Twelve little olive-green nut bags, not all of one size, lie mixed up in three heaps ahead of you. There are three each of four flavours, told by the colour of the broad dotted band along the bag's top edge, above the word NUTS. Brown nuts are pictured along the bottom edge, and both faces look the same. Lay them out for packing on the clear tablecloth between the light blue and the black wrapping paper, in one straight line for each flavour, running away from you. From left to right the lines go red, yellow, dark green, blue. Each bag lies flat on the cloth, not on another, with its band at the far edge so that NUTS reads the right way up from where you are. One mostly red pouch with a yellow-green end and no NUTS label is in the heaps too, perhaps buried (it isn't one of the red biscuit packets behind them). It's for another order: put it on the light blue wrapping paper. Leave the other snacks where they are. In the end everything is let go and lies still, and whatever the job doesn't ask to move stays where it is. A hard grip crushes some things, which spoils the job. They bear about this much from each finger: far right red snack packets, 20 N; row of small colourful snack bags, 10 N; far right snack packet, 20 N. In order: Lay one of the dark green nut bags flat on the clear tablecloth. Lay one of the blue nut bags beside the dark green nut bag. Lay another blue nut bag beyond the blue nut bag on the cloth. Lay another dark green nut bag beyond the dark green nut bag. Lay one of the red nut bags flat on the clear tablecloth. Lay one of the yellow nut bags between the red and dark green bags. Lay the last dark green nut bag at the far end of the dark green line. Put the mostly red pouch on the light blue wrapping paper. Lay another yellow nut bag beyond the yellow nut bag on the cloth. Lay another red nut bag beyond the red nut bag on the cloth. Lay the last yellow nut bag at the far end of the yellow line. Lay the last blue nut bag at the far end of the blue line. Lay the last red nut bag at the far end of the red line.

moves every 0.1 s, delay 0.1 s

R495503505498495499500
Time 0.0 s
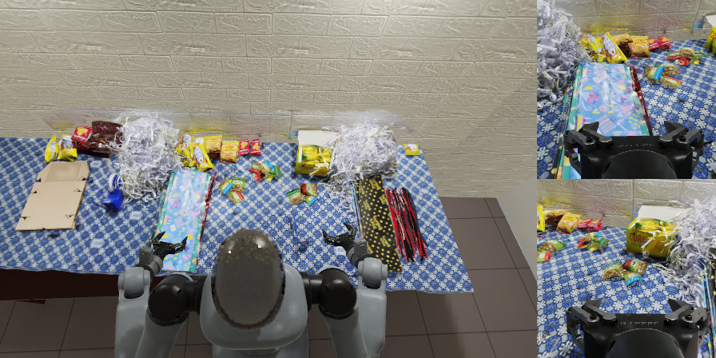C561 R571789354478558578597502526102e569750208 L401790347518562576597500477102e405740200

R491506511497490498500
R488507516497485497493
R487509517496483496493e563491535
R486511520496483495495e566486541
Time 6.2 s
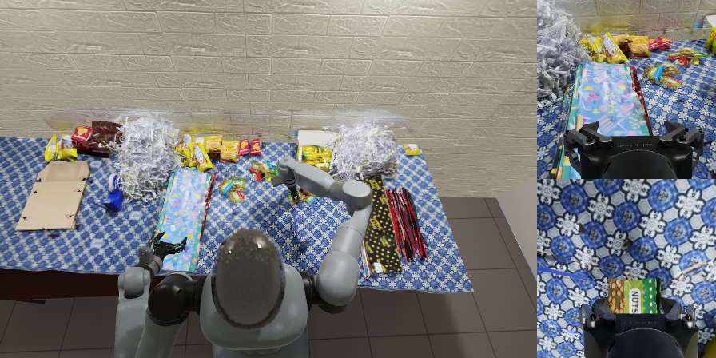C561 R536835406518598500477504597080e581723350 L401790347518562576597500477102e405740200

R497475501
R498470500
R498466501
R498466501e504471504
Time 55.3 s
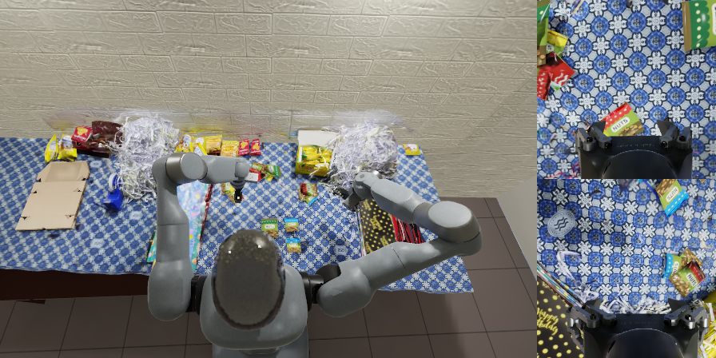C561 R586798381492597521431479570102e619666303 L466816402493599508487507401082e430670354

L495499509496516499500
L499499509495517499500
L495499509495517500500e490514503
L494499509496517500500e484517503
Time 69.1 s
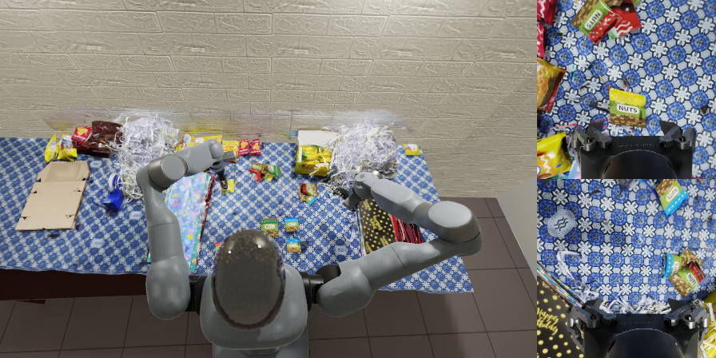C561 R586798381492597521431479570102e619666303 L446816421502600504528504404089e414681355

L502500502
hold
L502501499
L502501500
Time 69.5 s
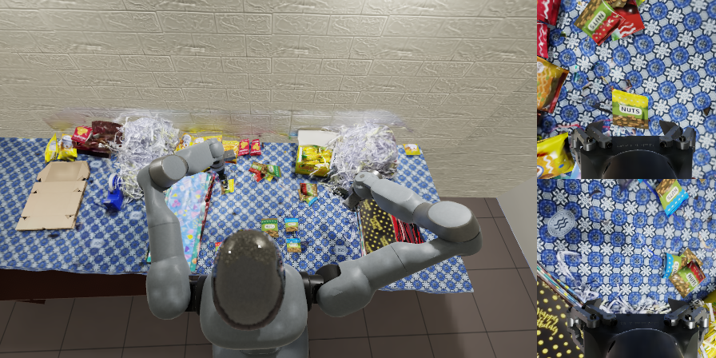C561 R586798381492597521431479570102e619666303 L446816422502600505529504404089e415682356

L502501499
L502501499
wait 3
L499512500501499500500
L498525500502498501500
L497532498
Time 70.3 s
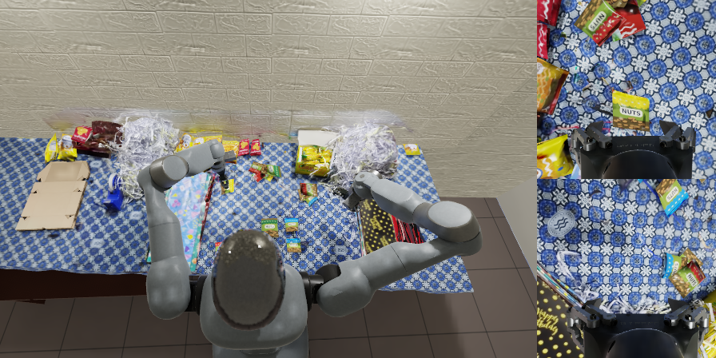C561 R586798381492597521431479570102e619666303 L447819423502600506529505404089e415684356

L497530500501498502500
L499524504501499501495
L500520503500500500495
L499514504500500500495
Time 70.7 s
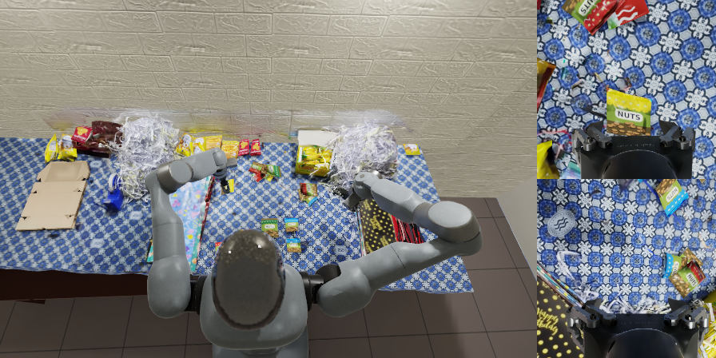C561 R586798381492597521431479570102e619666303 L446830422501600506531506405087e417692358

L499511503500500500495
L499506502501500500495
L498502501501500501495
L498500501500500501495
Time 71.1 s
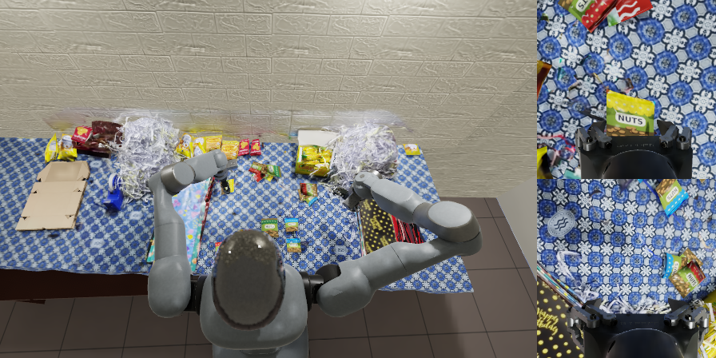C561 R586798381492597521431479570102e619666303 L446834423501600507531506405081e418695358

L498501500500500500495
L498501500500500500495
L498501500500500500495
L498501501500500501495
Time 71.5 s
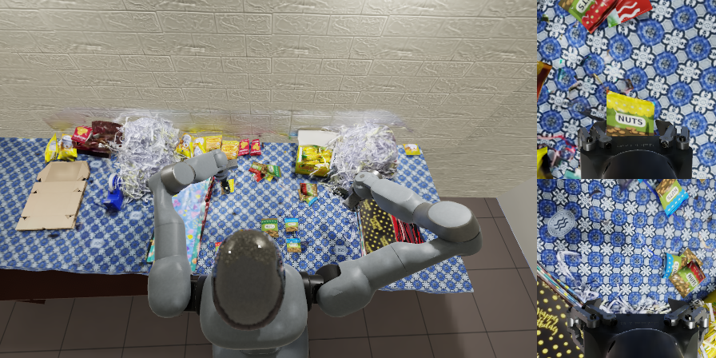C561 R586798381492597521431479570102e619666303 L447834423501600506531506405077e418695358

L497501501500500501495
L497501500500500500495e496502499
L497502500500500500495
L497502499500499500495
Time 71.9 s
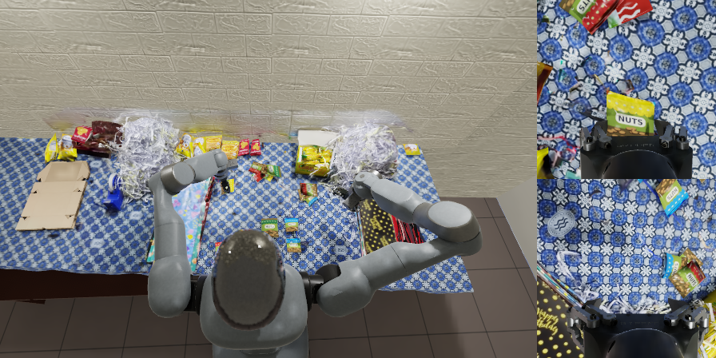C561 R586798381492597521431479570102e619666303 L447834423501600507530506405074e418696358

L498502499500500501508
L498501499
L498501499
L498494499
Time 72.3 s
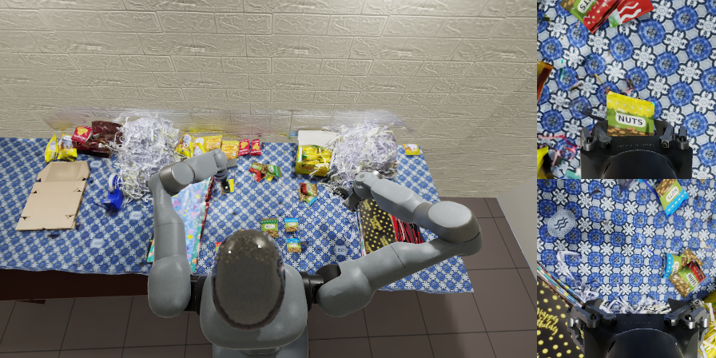C561 R586798381492597521431479570102e619666303 L447834423501600507531506405073e417695358

L498487499
L498475500
L499467501
L500465500
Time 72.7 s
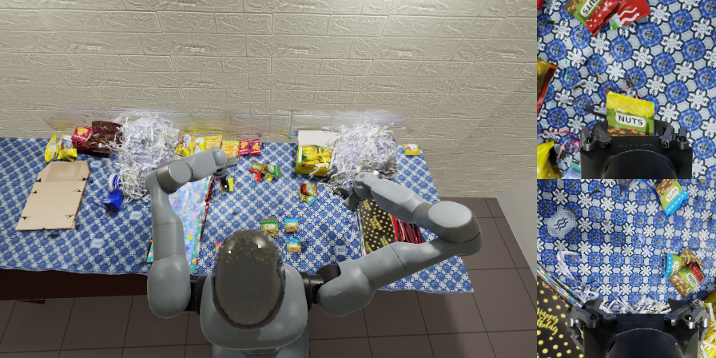C561 R586798381492597521431479570102e619666303 L446827423501600507531506405073e416691357

L500466499
L499480499
L499493500
L499500498
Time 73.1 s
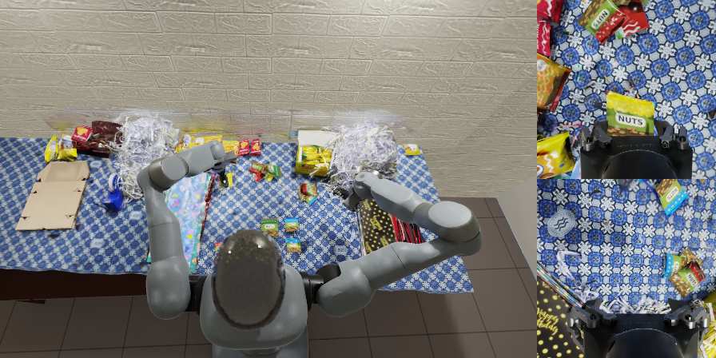C561 R586798381492597521431479570102e619666303 L446817423501600507531507405073e414683356

hold
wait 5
L505497489502495499500
L509495478504490499500
L516497466505488498500
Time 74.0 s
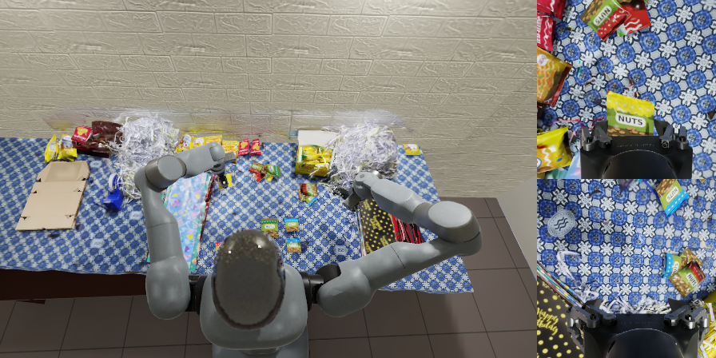C561 R586798381492597521431479570102e619666303 L446817421500600510536509407073e411681355

L520501461505488498500e484485490
L516502467502491498500e496486494
L514501469503492498500
L513501469505488498500
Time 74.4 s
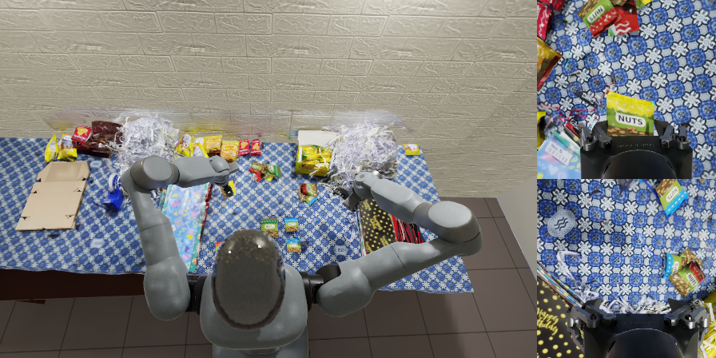C561 R586798381492597521431479570102e619666303 L451816409500599516552514416073e405676351

L515503468502491497500e499491496
L518502469502492497500e506488499
L512500470504488498500
L512502469502490497500
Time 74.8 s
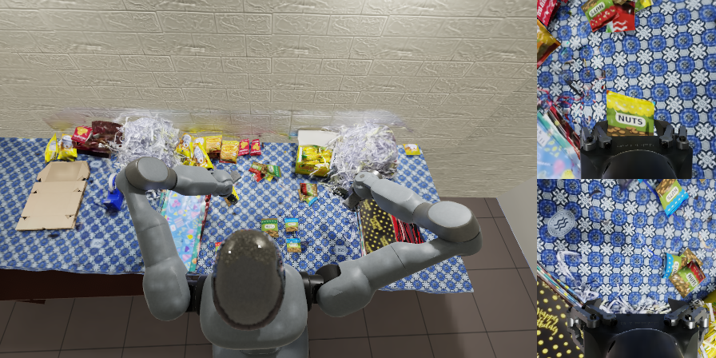C561 R586798381492597521431479570102e619666303 L455817399500598522566517426073e403673350

L514502468502490497500
L515502467503488496500e499501500
L515503468501491496500e500502501
L512502469500490497500
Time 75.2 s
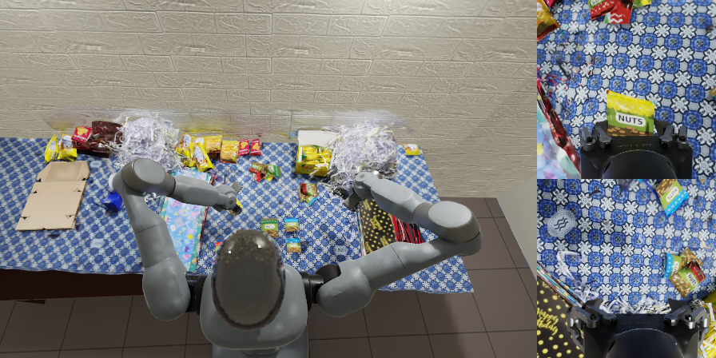C561 R586798381492597521431479570102e619666303 L459817387501597526578516439073e401674349

L514501468501487496500
L514502470500490496500
L513502469499490496500e492516501
L514501468500487496500e491520502
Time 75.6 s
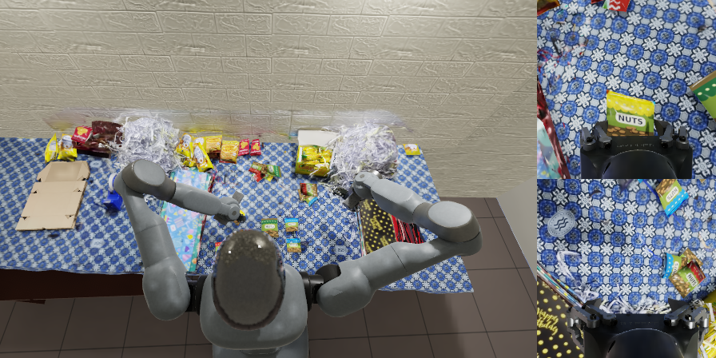C561 R586798381492597521431479570102e619666303 L463818375501596527587512453073e400677349

L514502469499490496500
L514502469498490496500
L513501469498487496500
L513501471498490497500
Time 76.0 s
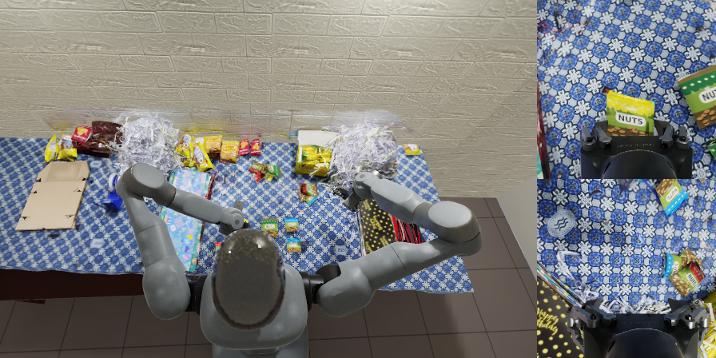C561 R586798381492597521431479570102e619666303 L467818364501596526595507469073e398684350

L513502471497490497500e492527500
L514502468497487496500e489535499
L512503472497489496500
L511506476496489496500
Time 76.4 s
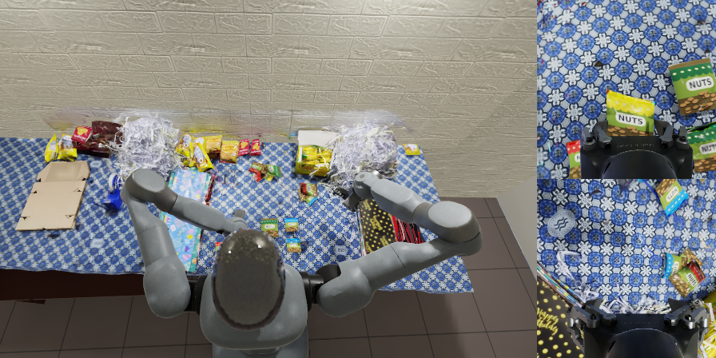C561 R586798381492597521431479570102e619666303 L471819352501597523599502484073e396694351

L510511477495486496500
L507508483496490497500e491532495
L505510490497490498500e487535491
L504514492496488497500
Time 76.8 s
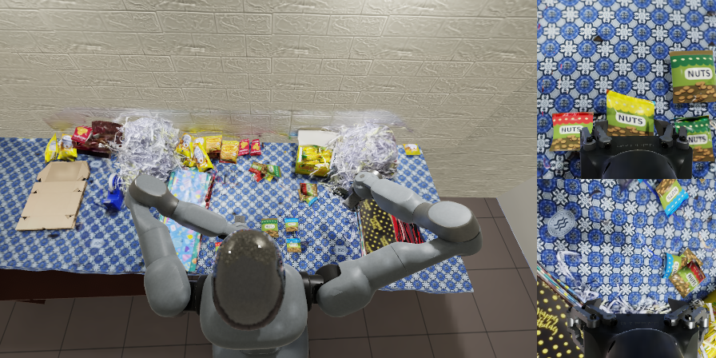C561 R586798381492597521431479570102e619666303 L473823345503598518600497500073e394703350

L503512494496491498500
L502510500498494499500e494521493
L502510501500496499500e494523492
L500511498
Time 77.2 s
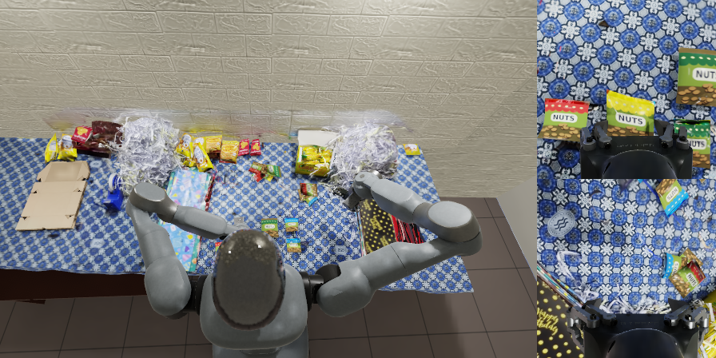C561 R586798381492597521431479570102e619666303 L474827343503599514599495511073e392713348

L501507499499498500500
L501506501
L501506501e496513495
L501506501e495515493
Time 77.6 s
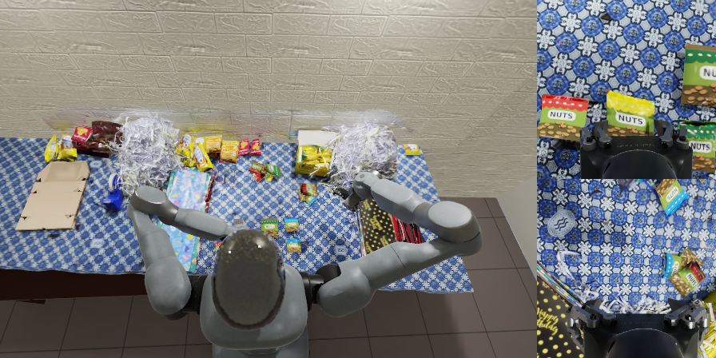C561 R586798381492597521431479570102e619666303 L474830342503599514599495513073e391717346

L500506500
L501505501
L500504501500500500514
L500502501500500500513
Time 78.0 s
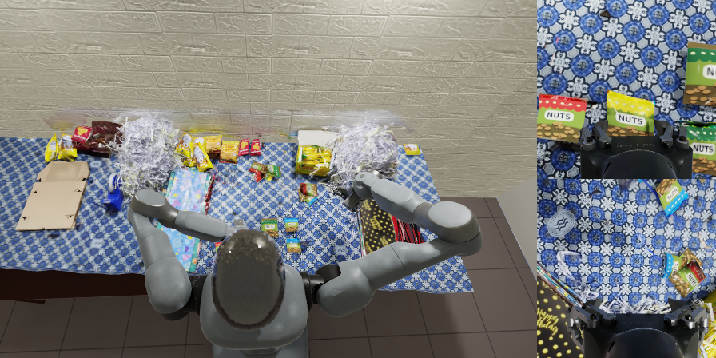C561 R586798381492597521431479570102e619666303 L474832342503599514599495513075e390720345

L500501500500500500510
hold
hold
hold
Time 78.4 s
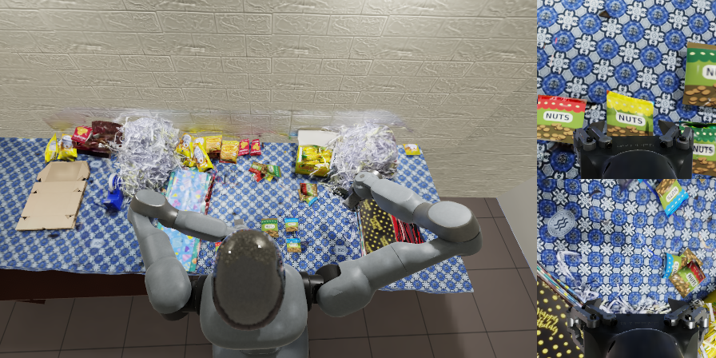C561 R586798381492597521431479570102e618666304 L474833343503599514599495513086e390720345

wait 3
R489502509500504502500 L500496499
R477504519499508504500 L500491499
R472505524498509504495 L500486498
R473506525498509504495 L501484499
R476506523498508503495 L501484498
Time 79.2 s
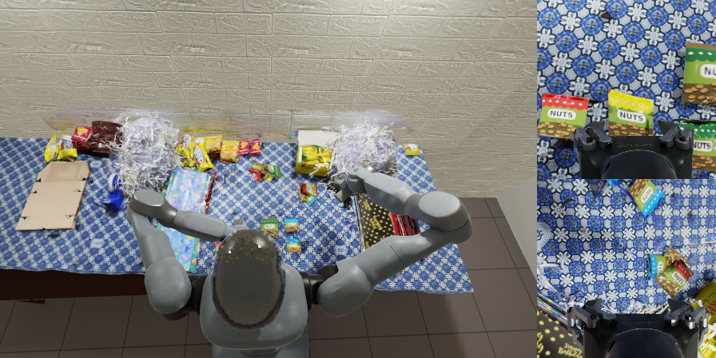C561 R577799388489597521441477578099e615666312 L474830342503599513599495513086e389719345

R476505523498508503495 L496480501e489495494
R474505524498509503495e486511526 L491476504e483492490
R474506524498509503495e487513525 L491475505
R473506524498508503495 L485477507504501499500
